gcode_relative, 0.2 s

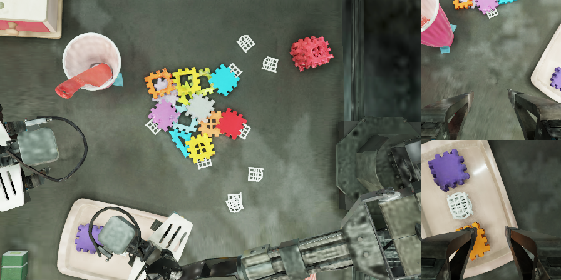R -139 16 49, 15 24 -96, 84 -54 0, 35. L 20 204 105, 11 -37 -92, -95 -30 1, 51. Camera 13 3 840, 4 -13 -99, 0 -99 13

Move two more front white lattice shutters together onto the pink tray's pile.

T1 G91 G1 X6.0 Y-16.4 Z-0.3 A-0.2 B0.0 C-4.3 S40.7
